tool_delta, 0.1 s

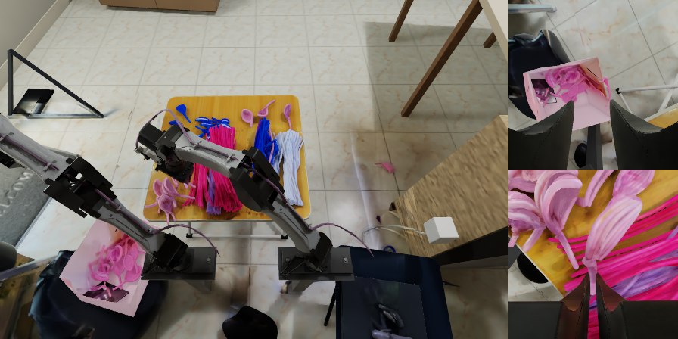R -246 821 432, -24 96 13, 45 0 89, 5. L -646 641 411, -44 86 26, 50 0 86, 35. Camera 914, -2 87 50, 100 2 0

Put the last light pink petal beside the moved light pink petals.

R505502484500505501496 L500500500500500500501
